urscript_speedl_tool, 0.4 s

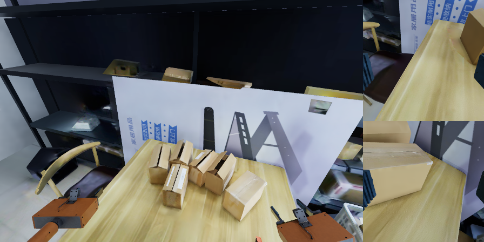R 387 565 342, -1 32 95, 95 -30 11, 88. L -382 574 414, 2 36 93, 100 -4 -1, 88. Base. Head 0 30. Camera 775, 0 50 87, 100 0 0

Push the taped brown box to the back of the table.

speedl(in_tool([0.000, 0.000, 0.000, 0.00, 0.00, 0.00]), a=5) # right
rq_move(0) # right
speedl(in_tool([0.000, 0.000, 0.000, 0.00, 0.00, 0.00]), a=5) # left
rq_move(0) # left
set_base([0.047, -0.012, 0.044])
set_head([0.00, 0.00])
